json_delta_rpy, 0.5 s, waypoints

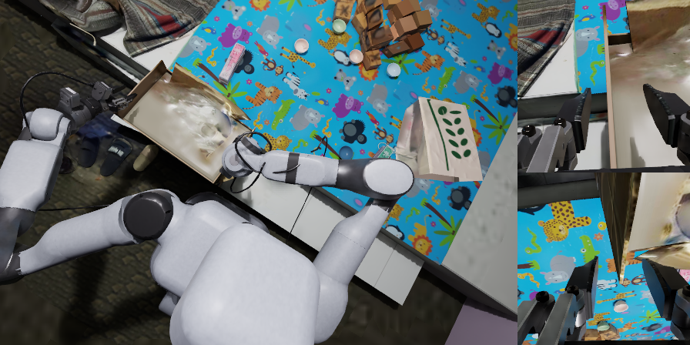R 325 146 334, 40 11 -91, 5 99 14, 41. L 241 608 337, 76 -3 -65, -4 -100 0, 43. Camera 125 89 1253, 14 -5 -99, 54 -84 11

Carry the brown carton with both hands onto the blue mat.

{"right": {"position": {"x": -1.6, "y": 4.1, "z": -18.7}, "rotation": {"roll": -0.2, "pitch": 0.2, "yaw": 0.1}}, "left": {"position": {"x": 0.5, "y": -0.4, "z": -12.6}, "rotation": {"roll": -0.1, "pitch": 0.4, "yaw": -0.3}, "grip": 0.39}}
